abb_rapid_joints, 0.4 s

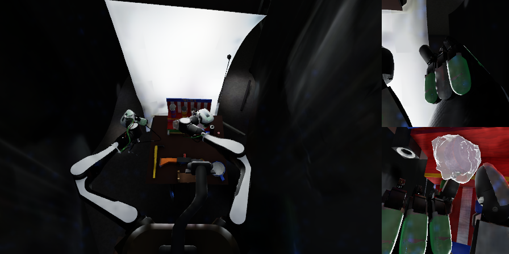R joints -8 -105 97 -67 -92 49, 575 -70 111, 65 40 -64, -53 84 -1, 27, tips 46 98 68, 47 46 72, 21 76 6, 35 74 -11, 48 72 -25. L joints 12 -60 71 67 62 -66, 568 261 137, 65 -58 -50, 57 80 -19, 40, tips 31 -103 74, 31 -36 77, 20 -73 13, 36 -71 1, 49 -73 -16. Camera -101 -20 1123, 54 0 -84, 0 -100 1
T_ROB_R: MoveAbsJ [-7.9,-104.9,96.6,-66.9,-92.1,49.1], vmax, fine, tool0;
T_ROB_R: g_MoveTo 27.2;
T_ROB_R: Set_thumb [45.6,98.1,68.3];
T_ROB_R: Set_index [47.4,46.3,72.3];
T_ROB_R: Set_middle [21.5,76.0,5.6];
T_ROB_R: Set_ring [34.6,73.5,-10.5];
T_ROB_R: Set_little [48.1,72.5,-25.0];
T_ROB_L: MoveAbsJ [11.9,-60.0,70.5,67.4,62.1,-65.5], vmax, fine, tool0;
T_ROB_L: g_MoveTo 40.4;
T_ROB_L: Set_thumb [30.6,-103.2,74.0];
T_ROB_L: Set_index [31.4,-36.4,76.8];
T_ROB_L: Set_middle [19.9,-73.0,13.4];
T_ROB_L: Set_ring [35.8,-71.5,1.3];
T_ROB_L: Set_little [48.9,-72.9,-15.8];

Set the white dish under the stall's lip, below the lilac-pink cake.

T_ROB_R: MoveAbsJ [-3.4,-93.2,82.2,-69.4,-89.6,41.8], vmax, fine, tool0;
T_ROB_R: g_MoveTo 34.2;
T_ROB_R: Set_thumb [45.6,97.6,68.2];
T_ROB_R: Set_index [47.4,46.9,72.1];
T_ROB_L: MoveAbsJ [13.0,-56.6,59.5,73.6,59.4,-64.2], vmax, fine, tool0;
T_ROB_L: g_MoveTo 46.5;
T_ROB_L: Set_thumb [30.6,-103.0,74.0];
T_ROB_L: Set_index [31.4,-37.1,76.7];
